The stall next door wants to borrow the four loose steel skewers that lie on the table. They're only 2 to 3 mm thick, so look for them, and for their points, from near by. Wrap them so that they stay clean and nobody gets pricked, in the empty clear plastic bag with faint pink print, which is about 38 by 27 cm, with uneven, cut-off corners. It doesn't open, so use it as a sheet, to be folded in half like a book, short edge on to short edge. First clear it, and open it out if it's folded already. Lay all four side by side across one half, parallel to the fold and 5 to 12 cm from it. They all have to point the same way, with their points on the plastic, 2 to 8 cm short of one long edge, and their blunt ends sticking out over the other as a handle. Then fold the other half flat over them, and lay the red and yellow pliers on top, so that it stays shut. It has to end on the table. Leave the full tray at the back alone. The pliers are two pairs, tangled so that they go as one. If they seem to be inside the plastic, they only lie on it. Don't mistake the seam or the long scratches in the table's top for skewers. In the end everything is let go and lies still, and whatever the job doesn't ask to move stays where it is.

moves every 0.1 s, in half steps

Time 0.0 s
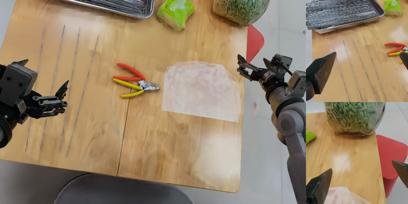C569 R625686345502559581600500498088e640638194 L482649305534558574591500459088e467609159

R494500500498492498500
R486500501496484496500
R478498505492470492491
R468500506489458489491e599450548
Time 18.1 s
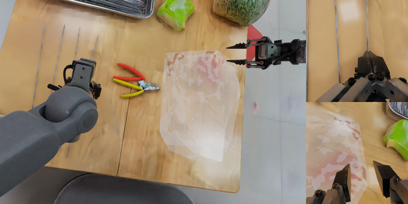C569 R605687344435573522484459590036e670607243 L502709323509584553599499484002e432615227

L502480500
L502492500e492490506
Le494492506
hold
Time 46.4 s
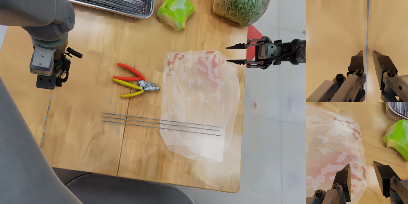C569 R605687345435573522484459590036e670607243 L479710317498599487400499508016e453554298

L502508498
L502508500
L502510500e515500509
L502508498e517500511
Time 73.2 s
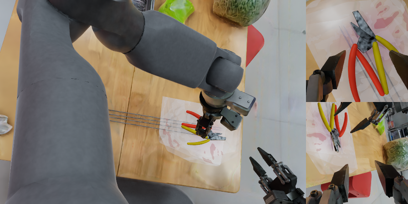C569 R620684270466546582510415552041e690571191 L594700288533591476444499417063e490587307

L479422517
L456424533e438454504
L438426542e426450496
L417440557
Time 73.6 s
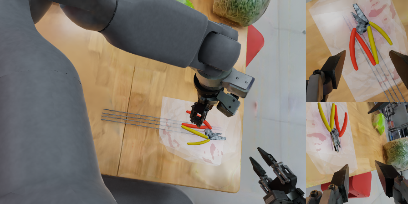C569 R620684270466546582510415552041e690571191 L583686295533591475444498417063e477577307

L406450565
L407474559
L421490551
L446498533
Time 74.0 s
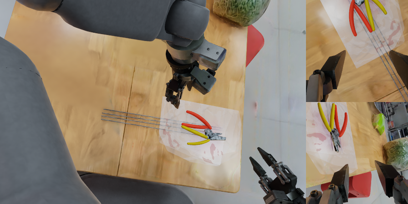C569 R620684270466546582510415552041e690571191 L566681305534591476443499418063e464570303

L462500530e473502487
L483498515e486506493
L496498506
hold
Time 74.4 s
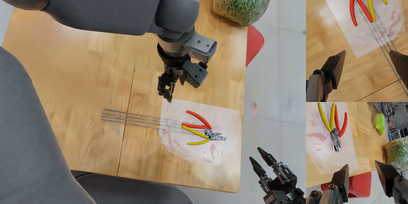C569 R620684270466546582510415552041e690571191 L562682308533591476444499417063e461570302

hold
hold
hold
hold
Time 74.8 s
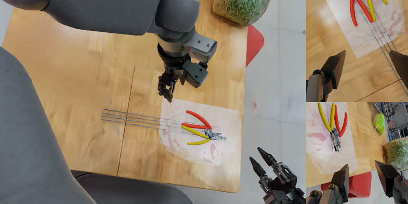C569 R620684270466546582510415552041e690571191 L562681308534591476444499417063e461570302

hold
hold
hold
hold
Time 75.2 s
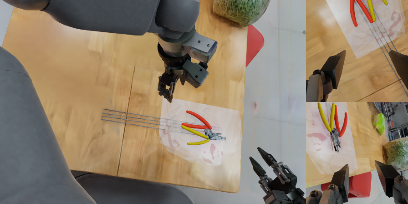C569 R620684270466546582510415552041e690571191 L562681308534591476443499418063e461570302

hold
hold
hold
hold
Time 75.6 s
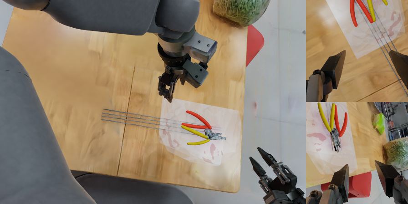C569 R620684270466546582510415552041e690571191 L562681308534591476443499418063e461570302

done
